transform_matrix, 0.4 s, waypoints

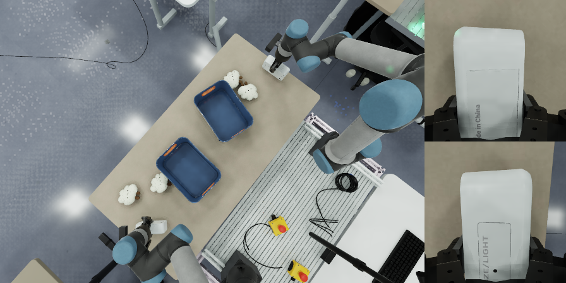R 525 -534 61, -1 1 -100, 1 -100 -1, 43. L 498 483 61, 0 0 -100, 68 -74 0, 43. Camera 439 98 1071, 9 -11 -99, -77 -63 0
right matrix: 1.000 0.008 -0.008 0.525 0.009 -1.000 0.006 -0.534 -0.008 -0.006 -1.000 0.061; gripper: 0.043
left matrix: 0.738 0.675 -0.003 0.498 0.675 -0.738 -0.002 0.483 -0.004 0.000 -1.000 0.061; gripper: 0.043

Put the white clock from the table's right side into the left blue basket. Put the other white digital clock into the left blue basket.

right matrix: 1.000 -0.002 -0.004 0.527 -0.002 -1.000 -0.002 -0.535 -0.004 0.002 -1.000 0.099; gripper: 0.003
left matrix: 0.734 0.680 0.000 0.501 0.680 -0.734 -0.001 0.482 0.000 0.001 -1.000 0.099; gripper: 0.003
